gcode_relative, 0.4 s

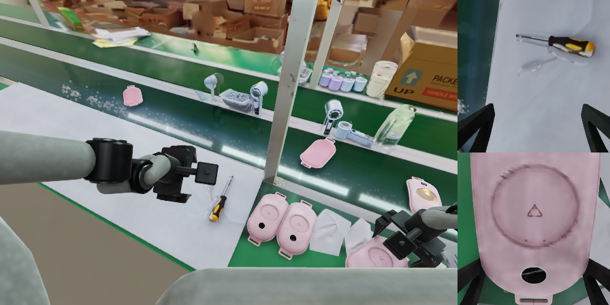R 290 -347 47, -11 21 -97, 87 49 1, 87. L 415 161 183, 44 -32 -84, -85 14 -50, 80. Base. Camera 65 61 630, 70 1 -71, 0 -100 0

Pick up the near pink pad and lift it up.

T1 G91 G1 X19.9 Y16.5 Z35.4 A-0.9 B0.1 C-3.4 S64.6
T2 G91 G1 X21.7 Y15.5 Z-10.1 A-6.9 B7.8 C-1.8 S90.0
